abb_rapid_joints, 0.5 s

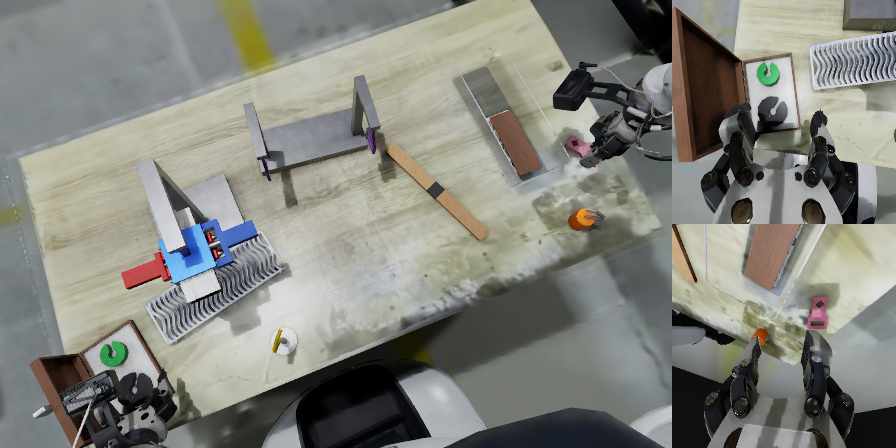R joints 30 -18 -53 -64 6 -41 58, 360 -565 104, 0 16 -99, 47 -87 -14, 58. L joints 94 -21 -45 -132 24 57 -7, 306 291 71, 69 8 -72, 7 -100 -5, 78. Camera 219 -15 908, 24 -11 -96, -40 -91 0
T_ROB_R: MoveAbsJ [29.8,-17.6,-53.4,-64.4,6.5,-41.2,57.6], vmax, fine, tool0;
T_ROB_R: g_MoveTo 58.4;
T_ROB_L: MoveAbsJ [93.6,-21.1,-45.3,-131.6,24.1,57.2,-7.3], vmax, fine, tool0;
T_ROB_L: g_MoveTo 77.7;

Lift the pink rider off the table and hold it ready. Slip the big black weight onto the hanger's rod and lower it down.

T_ROB_R: MoveAbsJ [23.2,-16.3,-51.6,-57.1,-6.2,-47.5,41.4], vmax, fine, tool0;
T_ROB_R: g_MoveTo 61.6;
T_ROB_L: MoveAbsJ [111.9,-30.1,-62.1,-132.7,33.4,57.3,-11.9], vmax, fine, tool0;
T_ROB_L: g_MoveTo 70.6;
